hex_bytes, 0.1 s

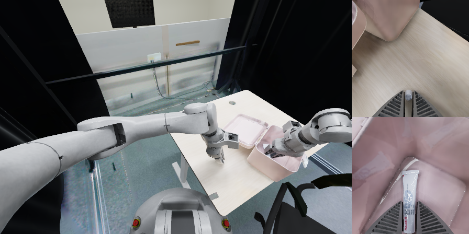R 475 603 338, 5 97 26, 95 4 -32, 24. L 228 603 308, 40 92 -3, -30 10 -95, 13. Base. Camera 628, 0 70 71, 100 0 0

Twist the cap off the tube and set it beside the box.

8127F7801800800800B077FD80580E800800800BC7800800800
